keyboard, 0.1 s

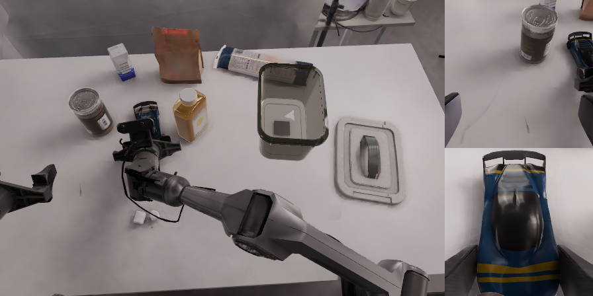R -192 720 407, -13 63 76, 99 -1 17, 64. L -376 536 234, -1 57 82, 100 0 2, 98. Camera 739, 0 88 47, 100 0 0

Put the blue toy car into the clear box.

R> d2 r17 s6 x40
